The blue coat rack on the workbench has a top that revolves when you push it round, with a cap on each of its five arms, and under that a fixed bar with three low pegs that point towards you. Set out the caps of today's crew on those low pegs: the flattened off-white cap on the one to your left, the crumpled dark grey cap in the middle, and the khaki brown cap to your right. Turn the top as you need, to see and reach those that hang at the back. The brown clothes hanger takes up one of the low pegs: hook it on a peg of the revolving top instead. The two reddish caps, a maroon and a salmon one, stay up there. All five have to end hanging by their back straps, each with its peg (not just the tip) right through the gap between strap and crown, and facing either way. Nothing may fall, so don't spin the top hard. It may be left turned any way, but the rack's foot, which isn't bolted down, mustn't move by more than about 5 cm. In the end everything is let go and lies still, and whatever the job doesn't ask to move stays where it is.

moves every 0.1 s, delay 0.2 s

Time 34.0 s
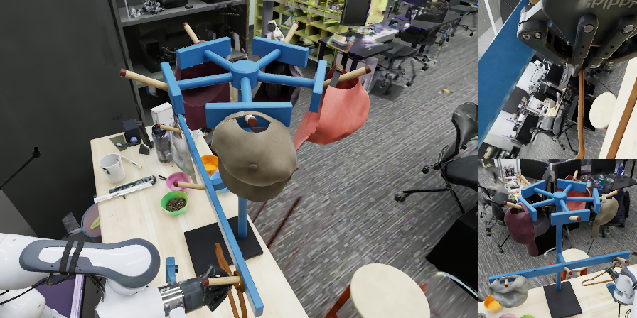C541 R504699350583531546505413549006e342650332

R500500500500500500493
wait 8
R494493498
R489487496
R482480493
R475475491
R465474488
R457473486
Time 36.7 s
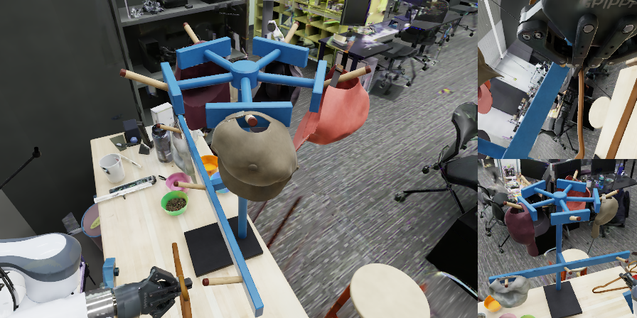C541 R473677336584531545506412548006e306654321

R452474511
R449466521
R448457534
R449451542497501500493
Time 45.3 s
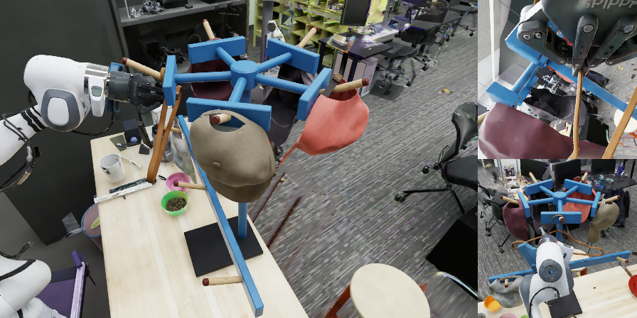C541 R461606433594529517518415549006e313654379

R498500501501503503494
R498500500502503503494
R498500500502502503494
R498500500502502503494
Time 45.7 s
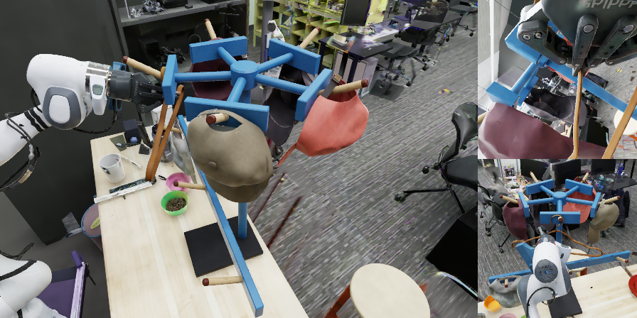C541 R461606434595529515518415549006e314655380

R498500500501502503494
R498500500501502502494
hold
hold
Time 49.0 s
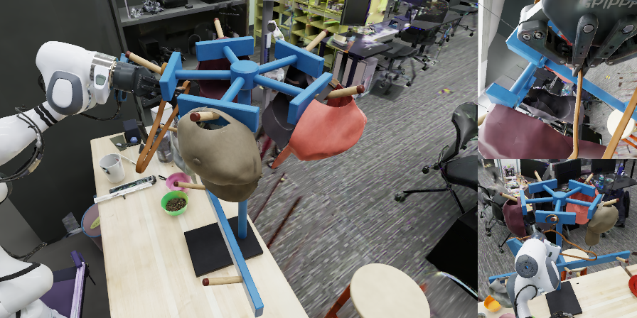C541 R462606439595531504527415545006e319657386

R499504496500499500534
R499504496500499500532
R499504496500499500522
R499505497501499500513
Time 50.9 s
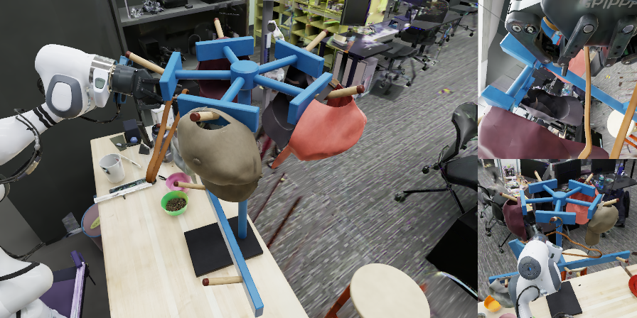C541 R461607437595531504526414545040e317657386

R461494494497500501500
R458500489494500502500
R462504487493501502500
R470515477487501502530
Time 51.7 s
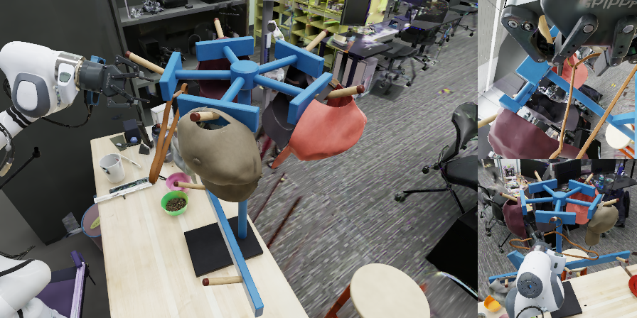C541 R444603431595530503523420556058e302660384

R493524471482501500500
R491526469480500499500e472508489
R490527466477500499500
R492524473481500499500
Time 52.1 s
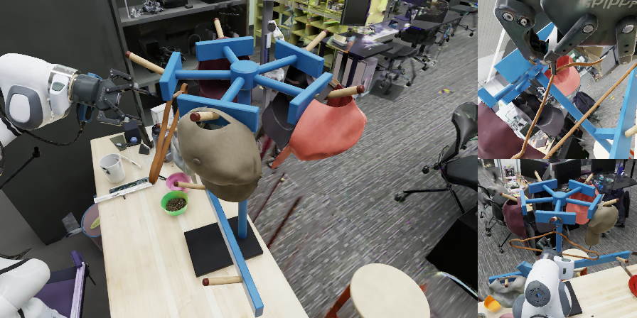C541 R441609422595530498523431569070e295662382

R490526470479500499500
R490527468477500499500
R491523474480500499500
R490525471479500499500
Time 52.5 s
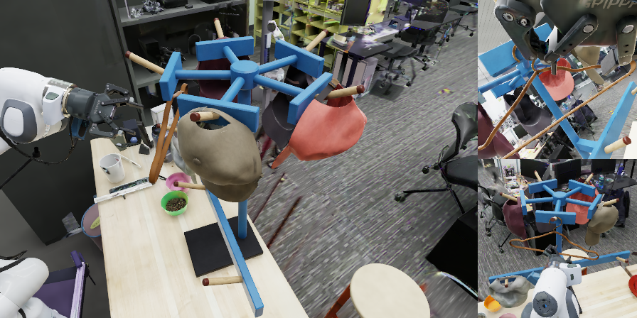C541 R439614413596529494522445581069e288664379

R489527469476499499500
R491524475480499500500
R490526472479499500500
R490527470476499499500
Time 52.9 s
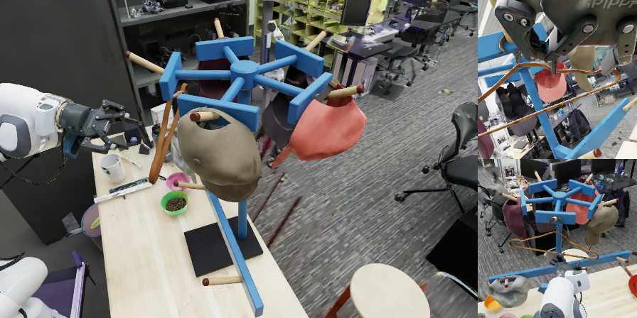C541 R436619405596526490521460589069e282667377

R492523476480499499500
R495527475479499497500
R497530473477498494500
R499526480481499495500
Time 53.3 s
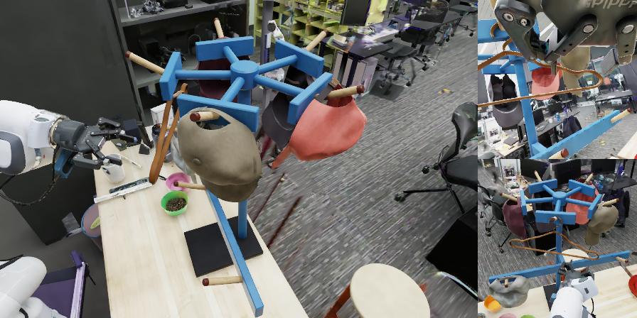C541 R434625394596522486519478596069e276671374

R508530484484498490500
R516530489485496485500
R528531491487495480500
R537534492489496478500
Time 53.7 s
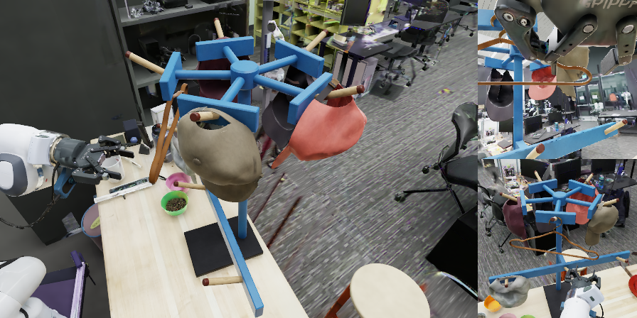C541 R435631388598511486515492599069e273674375

R530528496493498484500
R535521499495500490500
R536511504497499494500
R538505509498498496500
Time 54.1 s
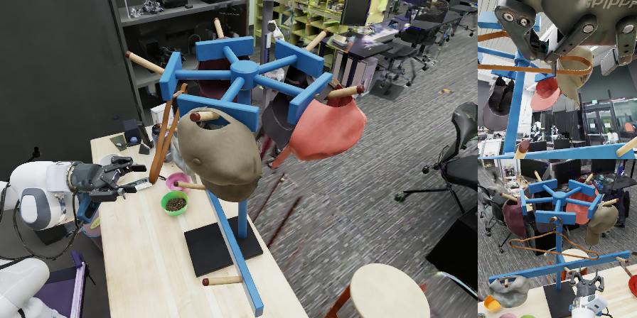C541 R443638383599489490509498600069e279676387

R534505510499498498500
R533502510
R531500511
R530499512
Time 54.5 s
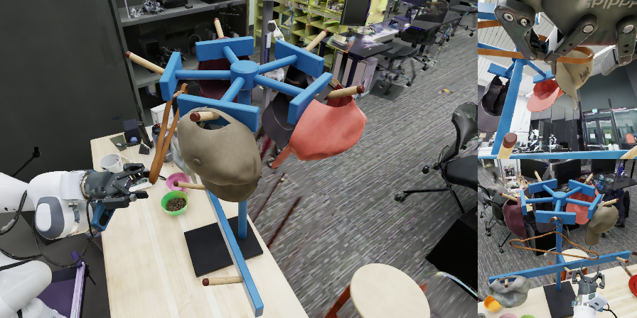C541 R450639381598483490510500599069e289676397

R528499512501497501500
R527500512501497501500
R525501512501497502500
R524501512501497502500
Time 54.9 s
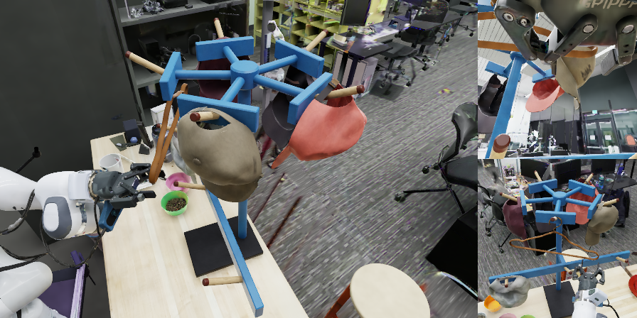C541 R455638381598482490510500599069e294674399

R523501512501497502500
R523501512501497502500
R520502512
R517503512
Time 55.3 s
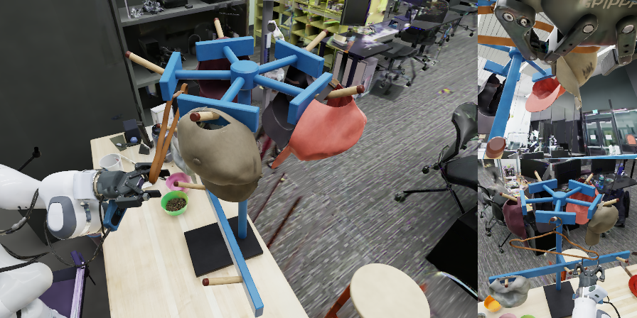C541 R458638381598483490510500599069e297672399

R515503512
R513503512
R513504512
R513504512
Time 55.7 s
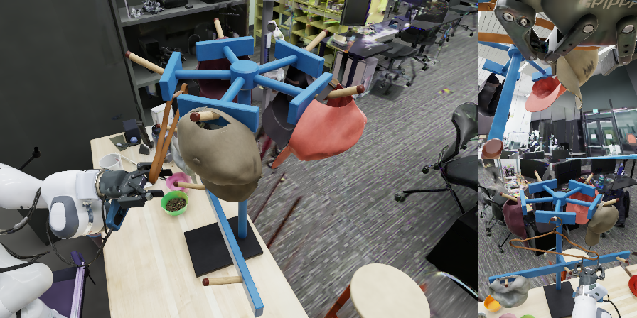C541 R460637381598483490510500600069e299671399

R511503510
R508501506
R504500503
hold
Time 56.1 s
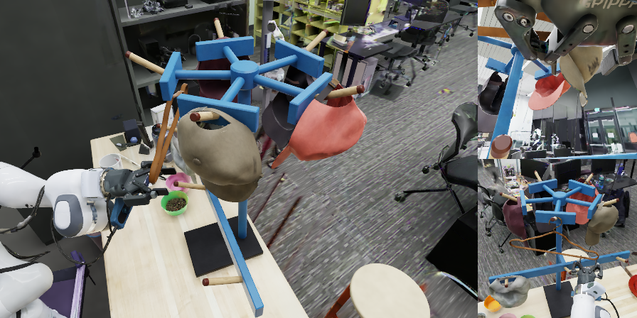C541 R462638384598484492508500600069e300671399

hold
hold
hold
hold
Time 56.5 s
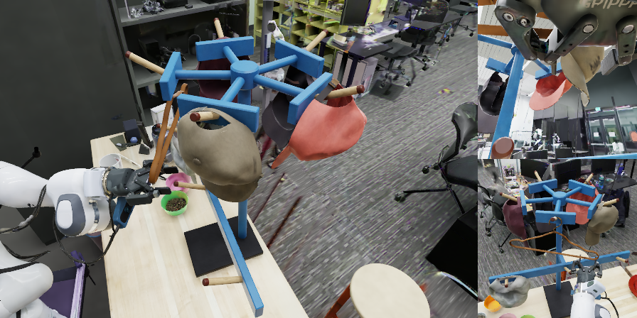C541 R463638384598484492508499600069e302670398

hold
hold
R498500499
R498500499
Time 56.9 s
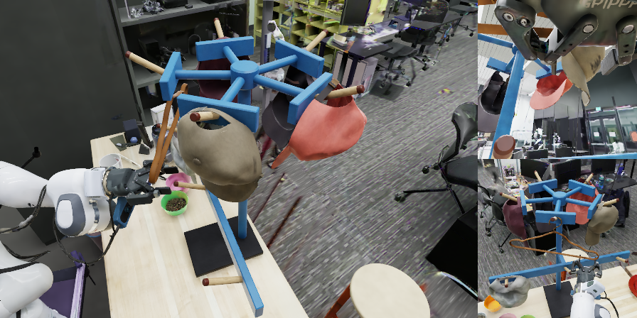C541 R464638384599485493507500600069e302670398

R498500499
R509499497500501497500
R519497495500502496500
R529497493499503494500
R535494492500503493500
R537492493500503492500
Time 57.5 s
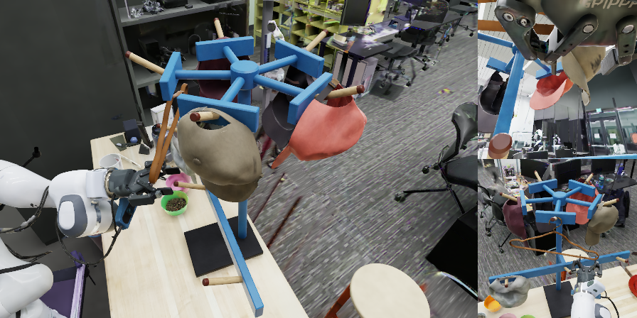C541 R466639384598483493508500600069e305670400

R537491494501503492500
R534489493501503492500
R531488492501504492500
R525485490500505492496
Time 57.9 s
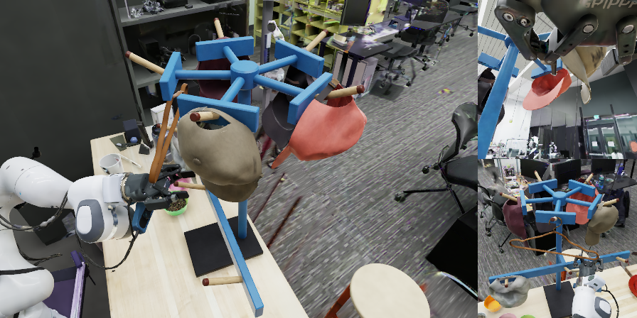C541 R475638381597478490510500600069e317672406

R520484488500505492500
R515484488500507493471e528518513
R511485488500508494475
R507489493500507495477
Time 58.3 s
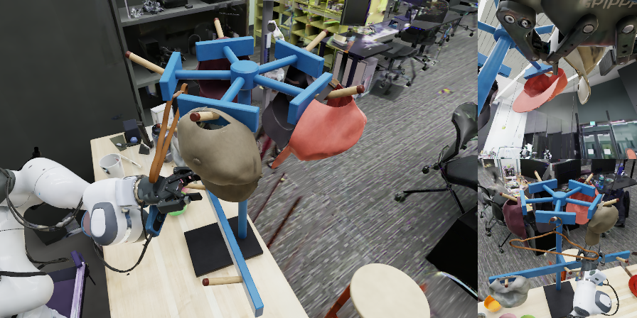C541 R484636377595472486514500599064e330676410

R505491494499509496488
R504493493499511497500
R503493493500513498500
R503493492500514497500
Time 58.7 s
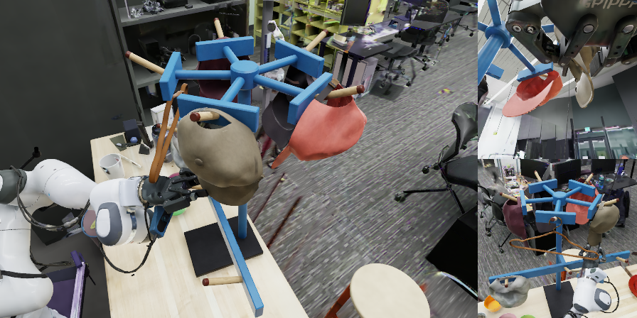C541 R486634374593468482519499598039e335680412

R503493492500514497500
R503493492499514497500
R503494491499514497500
R502493490500514497500
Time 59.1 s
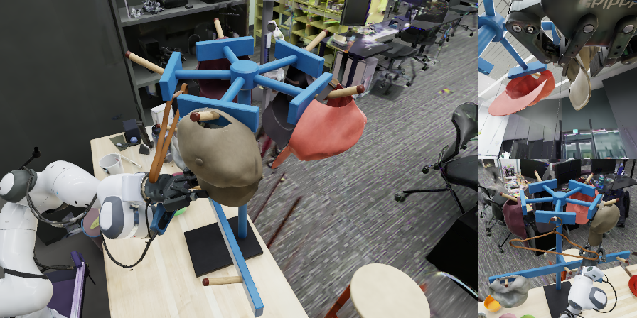C541 R487632372590467472530500595039e337687417

R501494493501511497500
R499494496501507497500
R498494497501505497500
R497494496502504497500
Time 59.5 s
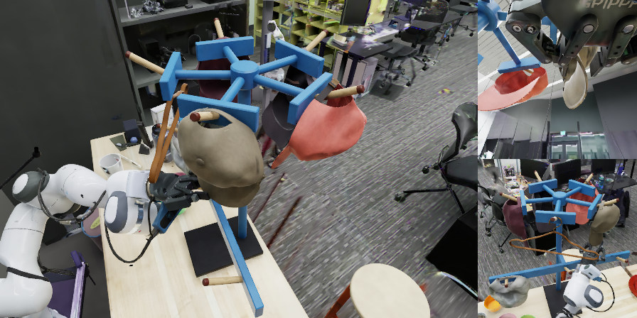C541 R488632370587466463539501592039e341694420

R497493496502503498460
R497493497502503498460
R497494498501502498464
R498496500500501499473
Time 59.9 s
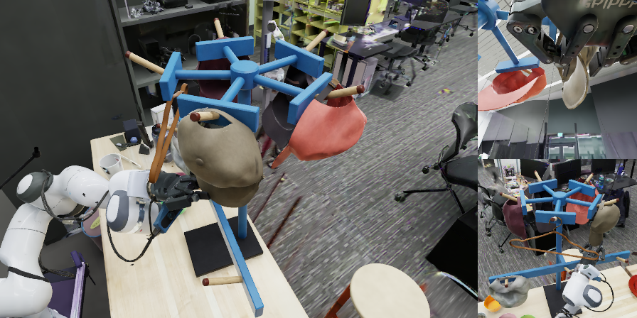C541 R488632370585465461541500591032e342697421

R500499505500499499482
R501501509500498500487
R501501509500498500489
R501502507500498501490
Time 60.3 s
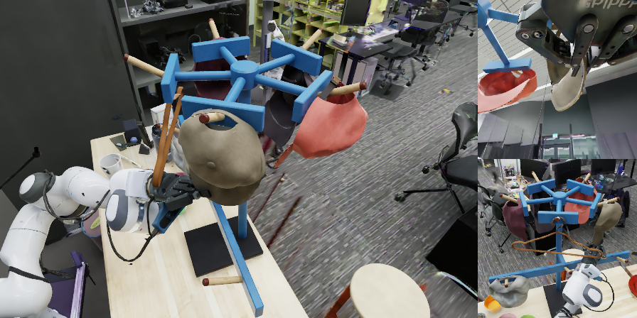C541 R487630367583464458544499590010e343698422

R501502505500498501491
R501502504500498501491
R500502503
R500502503
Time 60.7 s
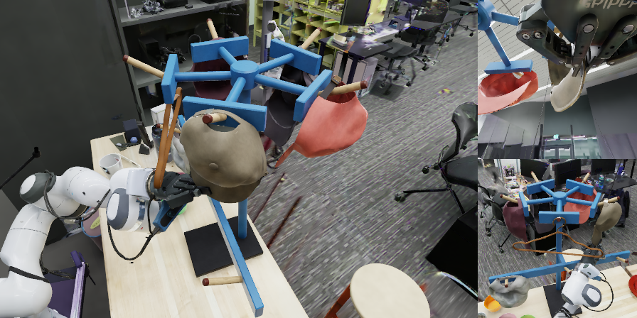C541 R487630369584464459544499590009e343699422

R501502502
R501502501
R501502500
R501502500
R501502499
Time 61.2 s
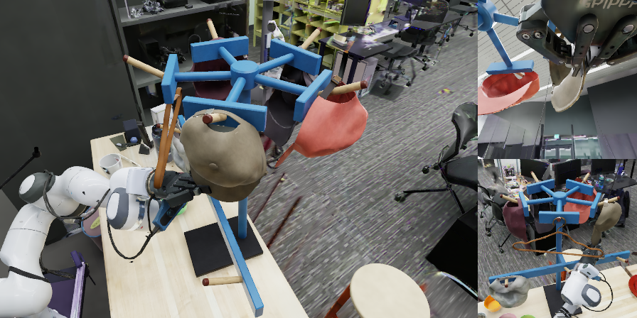C541 R487630370584464459543499590009e343698422

R501502499
R500503499
R500503500
R500503500
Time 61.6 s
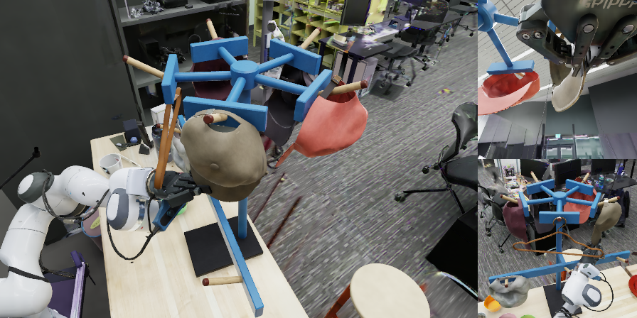C541 R488630370584464460542500591009e342697421

R500503500
R500503499
R500503499
R500503499
R500503499
R500502499
R501498492500498498492
R503494484500495496492
R505490476499494495492
R506486470499493493491
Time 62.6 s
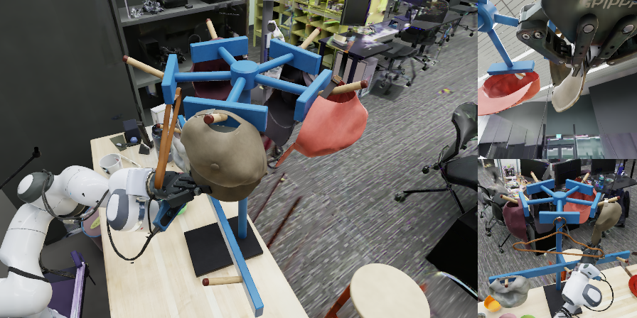C541 R488630369585464461541499591009e343696421

R506483466499494493491
R505481465499496493491
R504481467500498494492
R503480470500500495493
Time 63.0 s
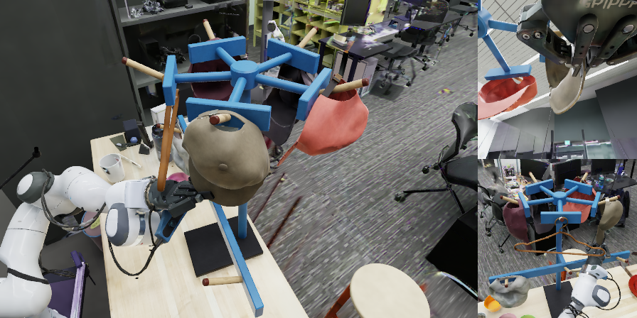C541 R489629364586459469534499594008e347691417

R503481471500503496494
R503481471500505497494
R503482470499505497495
R503483469499506497495
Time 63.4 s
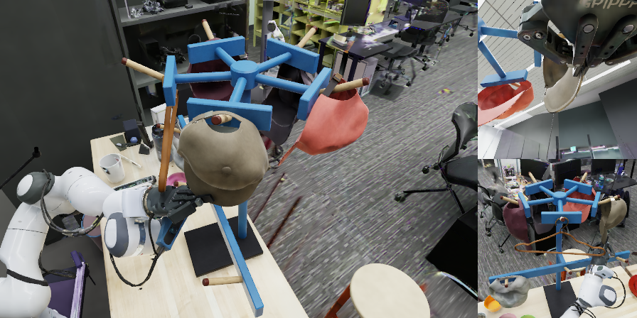C541 R489627360585455472530498595005e350688415

R502483468500506497495
R502483468500506497495
R502484469500506497495
R501485471501505498496
